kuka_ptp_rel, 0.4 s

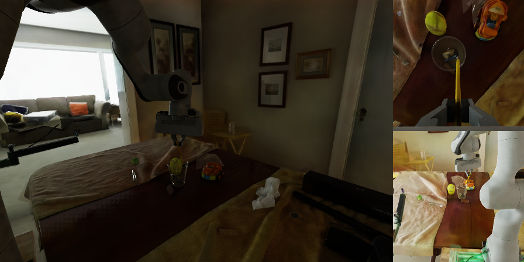R joints 12 24 7 -111 -7 122 34, 547 174 222, -19 -12 -98, 56 -83 0, 7. Camera 117 -427 480, 64 72 -27, 75 -66 0

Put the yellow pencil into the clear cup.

PTP_REL {A1 0.21, A2 3.27, A3 -0.38, A4 0.00, A5 -0.68, A6 3.18, A7 0.51}
GRIP(3.9)
